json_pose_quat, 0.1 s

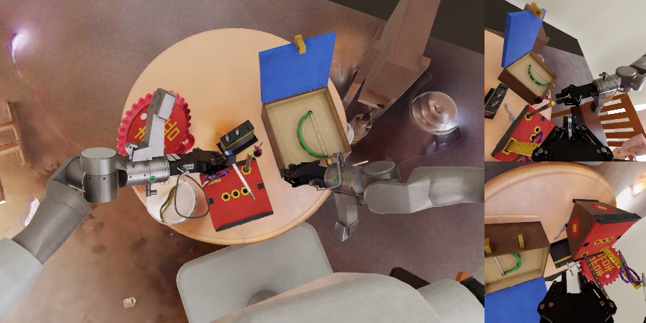R 308 -150 189, 48 44 -76, -18 90 40, 20. L 350 -25 317, -10 -90 -43, -65 -27 72, 5. Camera 141 28 1176, 22 -8 -97, -35 -94 0
{"right": {"position": [0.308, -0.150, 0.189], "rotation": [0.264, -0.035, 0.937, 0.226], "gripper": 0.020}, "left": {"position": [0.350, -0.025, 0.317], "rotation": [0.515, 0.783, -0.318, 0.142], "gripper": 0.005}}

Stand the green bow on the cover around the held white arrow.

{"right": {"position": [0.334, -0.175, 0.175], "rotation": [0.218, -0.048, 0.959, 0.175]}, "left": {"position": [0.343, -0.019, 0.320], "rotation": [0.489, 0.776, -0.337, 0.212], "gripper": 0.000}}
